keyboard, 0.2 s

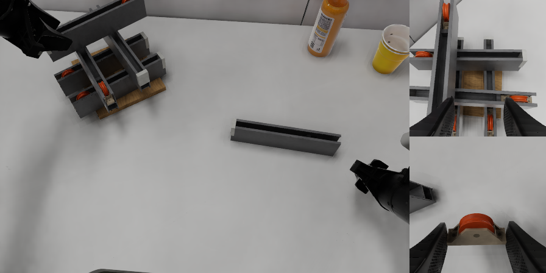R 294 628 249, 2 82 57, 83 30 -46, 49. L -238 478 442, 52 78 35, 57 -1 -82, 42. Camera 687, 0 88 47, 100 0 0

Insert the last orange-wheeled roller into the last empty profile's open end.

R> d2 r1 w7 i4 q1 l6 x43
